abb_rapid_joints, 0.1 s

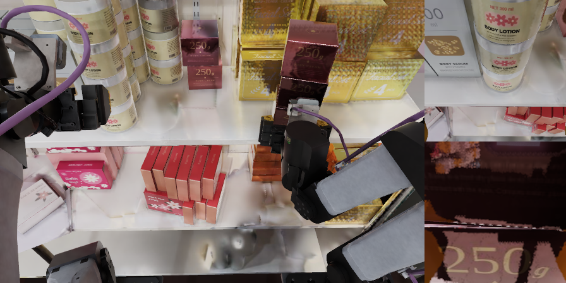R joints 25 81 10 61 35 5, 330 -171 31, 97 -18 -14, -18 -98 2, 92. L joints 19 39 57 -51 15 10, 227 253 185, 84 1 -54, 1 -100 0, 92. Camera -152 23 498, 67 -1 -74, -2 -100 0
T_ROB_R: MoveAbsJ [25.4,80.6,9.9,60.7,35.4,4.7], vmax, fine, tool0;
T_ROB_R: g_MoveTo 92.3;
T_ROB_L: MoveAbsJ [18.7,39.3,56.6,-51.3,14.7,10.1], vmax, fine, tool0;
T_ROB_L: g_MoveTo 92.1;

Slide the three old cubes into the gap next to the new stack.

T_ROB_R: MoveAbsJ [24.7,85.9,13.6,63.5,35.7,3.5], vmax, fine, tool0;
T_ROB_R: g_MoveTo 93.0;
T_ROB_L: MoveAbsJ [18.2,38.6,56.3,-51.4,15.1,9.8], vmax, fine, tool0;
T_ROB_L: g_MoveTo 93.0;
